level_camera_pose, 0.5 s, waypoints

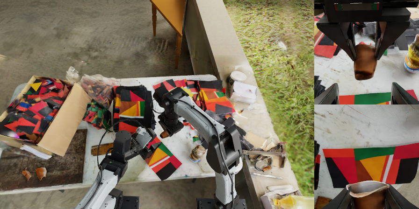R 51 826 412, -6 100 -7, 60 -1 -80, 34. L -8 810 368, 74 37 56, 60 0 -80, 55. Camera 970, 0 83 56, 100 0 0
R513707353494600493560499420034 L498702342574537556560500420055

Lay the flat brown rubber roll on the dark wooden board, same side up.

R513707353494600493560499420028 L506707348574537556560500420055
